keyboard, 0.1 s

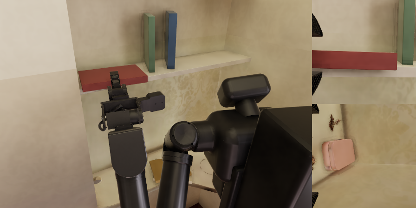R 487 723 849, -27 28 92, 96 2 27, 105. L -144 280 669, -25 1 97, 3 100 0, 51. Camera 914, 0 48 88, 100 0 0

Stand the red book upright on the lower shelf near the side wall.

L> a1 f2 w6 j1 x1
